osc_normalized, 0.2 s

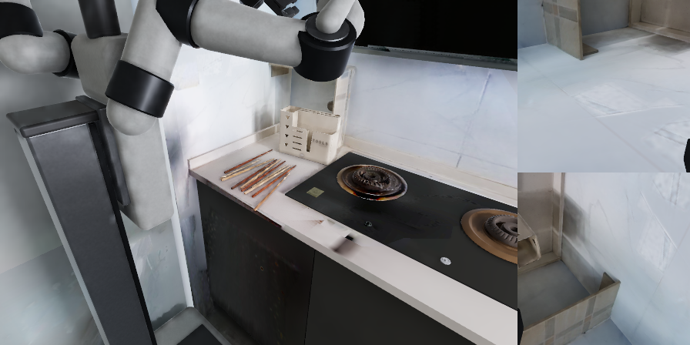R 406 -26 512, 26 63 -73, -17 78 61, 89. L 401 156 502, 79 2 -61, -61 1 -79, 89. Camera -265 -654 557, 62 61 -49, 70 -72 -1

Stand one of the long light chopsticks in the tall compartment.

[-0.063, 0.116, -0.153, -0.145, 0.101, 0.024, -0.98, 0.000, 0.000, 0.000, 0.000, 0.000, 0.000, -0.98]
